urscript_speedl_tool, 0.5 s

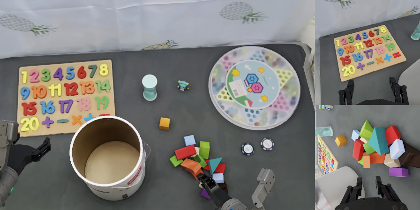R 125 1064 214, -40 69 61, 44 72 -53, 28. L -319 953 298, 13 61 78, 99 0 -17, 72. Camera 1149, 0 92 38, 100 0 0

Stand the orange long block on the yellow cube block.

speedl(in_tool([0.004, -0.005, 0.070, -0.02, 0.02, -0.02]), a=5) # right
rq_move(158) # right
speedl(in_tool([0.000, 0.000, 0.000, 0.00, 0.00, 0.00]), a=5) # left
rq_move(0) # left
